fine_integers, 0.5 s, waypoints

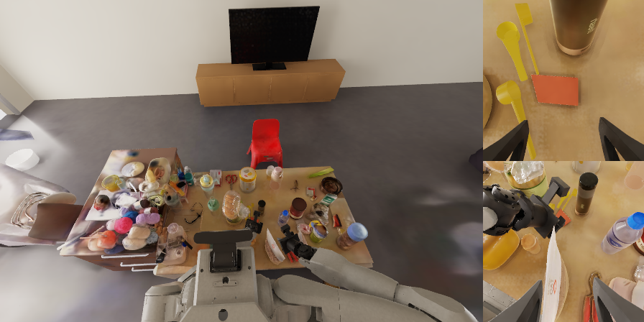R 299 -273 304, 63 33 -71, 46 -89 0, 46. L 475 -145 65, 56 -18 -81, -35 -94 -4, 64. Camera -50 -58 1395, 64 -1 -77, -3 -100 -2
29862,-27324,30409,-26666,-6495,-11055,4551,47541,-14506,6530,28702,-5316,9439,6450

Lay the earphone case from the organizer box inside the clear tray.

29734,-27150,30285,-26670,-6528,-11002,4590,40294,-9377,12258,26492,-7662,10525,6386
